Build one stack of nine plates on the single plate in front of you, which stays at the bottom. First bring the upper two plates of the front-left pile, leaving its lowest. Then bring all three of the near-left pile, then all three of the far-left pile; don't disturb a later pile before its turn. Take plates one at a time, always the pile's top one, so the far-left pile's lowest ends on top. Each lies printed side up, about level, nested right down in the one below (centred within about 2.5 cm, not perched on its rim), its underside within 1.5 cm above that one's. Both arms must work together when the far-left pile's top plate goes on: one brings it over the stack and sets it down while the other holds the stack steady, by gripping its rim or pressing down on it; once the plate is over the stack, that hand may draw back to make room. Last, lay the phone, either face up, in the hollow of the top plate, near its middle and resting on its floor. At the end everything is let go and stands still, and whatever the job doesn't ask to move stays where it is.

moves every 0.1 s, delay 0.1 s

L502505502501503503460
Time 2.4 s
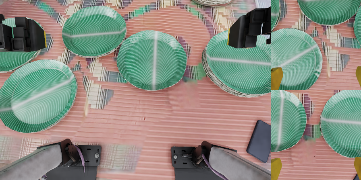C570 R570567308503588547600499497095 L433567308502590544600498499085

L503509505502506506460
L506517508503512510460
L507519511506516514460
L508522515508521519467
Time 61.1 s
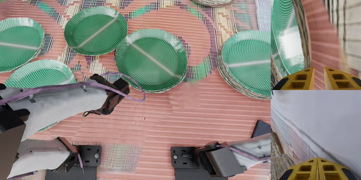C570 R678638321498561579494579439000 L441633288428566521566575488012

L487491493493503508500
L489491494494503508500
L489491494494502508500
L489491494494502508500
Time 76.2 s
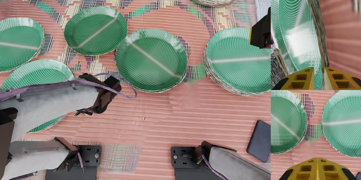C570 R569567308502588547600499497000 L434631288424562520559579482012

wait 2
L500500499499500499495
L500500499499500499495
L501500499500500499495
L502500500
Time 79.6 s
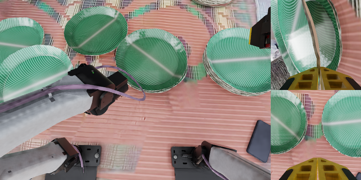C570 R569567308502588547600499497000 L445609287429563532558578476002

L535497504496528503500
L538500509497531503500
L542500514500533501500
L545499517501534500500
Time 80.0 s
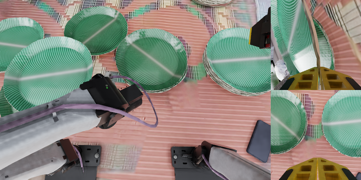C570 R569567308502588547600499497000 L457609288440563549545578456002

L546500518502535500500
L547501518502535501500
L548502517502536501500
L550501518502537500500
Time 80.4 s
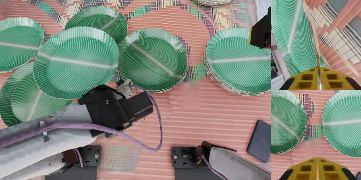C570 R569567308502588547600499497000 L472609292463564568526577442002

L552500518503537499500
L555500518503538499500
L559500517502538498500
L562500516501539497500
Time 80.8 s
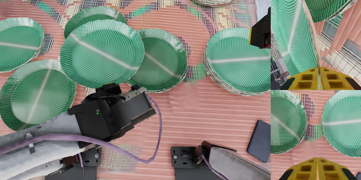C570 R569567308502588547600499497000 L482610295483563576505577437002

L560502515501537496500
L557505513502535495500
L550511512502530494500
L546517510503527494500
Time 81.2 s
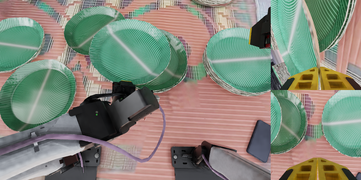C570 R569567308502588547600499497000 L495613297506565576484576437002

L540518508503522493500
L535515507503519492500
L528503507503513491500
L523495507504509490500
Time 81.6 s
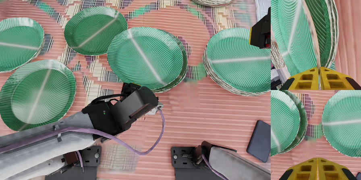C570 R569567308502588547600499497000 L502621298518566573472574439002

L518491506504506491500
L514493505503504492500
L511495504503503493500
L510495503502503493500
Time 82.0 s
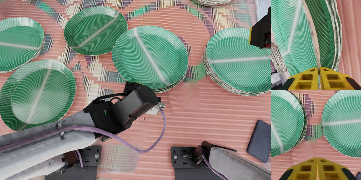C570 R569567308502588547600499497000 L504621299522565573472576441002

L510495503502502494500
L508495503502502495500
L507495503502501496500
L504497502502500497500
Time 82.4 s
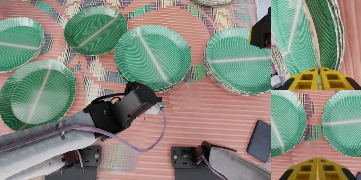C570 R569567308502588547600499497000 L506620299526563573474577442002

L502498501
hold
hold
hold
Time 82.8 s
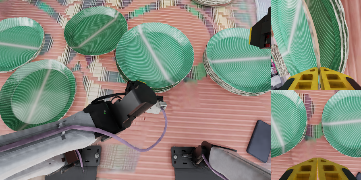C570 R569567308502588547600499497000 L506619300527562574475578443002

hold
L498509500
L497517501
L497524501
L498524502
L501515504
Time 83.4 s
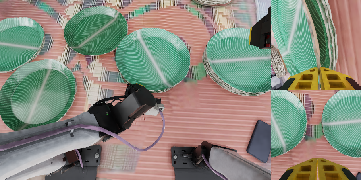C570 R569567308502588547600499497000 L505627299525564572473576441002

L503508505502499498500
L502503504
L501501502
L500500501501499499511
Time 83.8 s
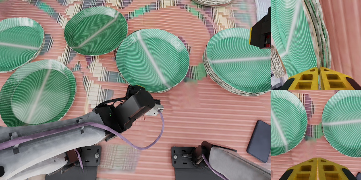C570 R569567308502588547600499497000 L505629300526563574475578442002

L499500501500500500511
L499501501500500500508
L498502500
L498502500
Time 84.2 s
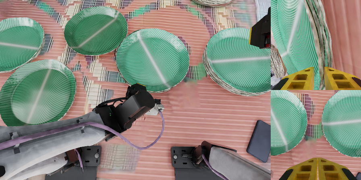C570 R569567308502588547600499497000 L506629300526562574476578443012

L498502500
L495498490
L492494479
L485479472500496500500
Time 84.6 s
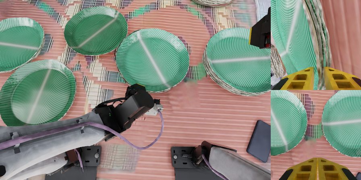C570 R569567308502588547600499497000 L504629297526563574474578443012

L481465470500492499500
L470469479500480500500
L461479487499471502500
L455492493498465503500
